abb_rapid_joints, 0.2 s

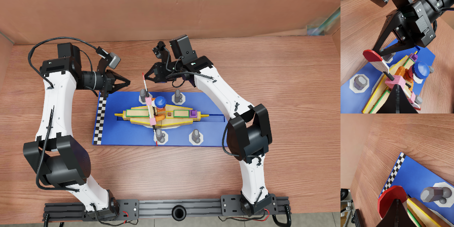R joints 26 127 109 -32 -43 22, 452 101 193, 13 82 -55, 41 -55 -72, 0. L joints 9 110 99 -72 58 49, 399 165 250, 20 -83 -52, -76 -47 45, 0. Camera 32 32 909, 36 -1 -93, -4 -100 0
T_ROB_R: MoveAbsJ [26.1,127.1,109.2,-31.5,-43.4,22.4], vmax, fine, tool0;
T_ROB_R: g_MoveTo 0.0;
T_ROB_L: MoveAbsJ [9.5,109.7,99.2,-71.7,58.2,48.9], vmax, fine, tool0;
T_ROB_L: g_MoveTo 0.0;

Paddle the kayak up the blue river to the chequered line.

T_ROB_R: MoveAbsJ [28.0,130.9,115.5,-36.4,-46.2,19.2], vmax, fine, tool0;
T_ROB_L: MoveAbsJ [10.1,109.4,99.2,-71.4,56.8,48.6], vmax, fine, tool0;
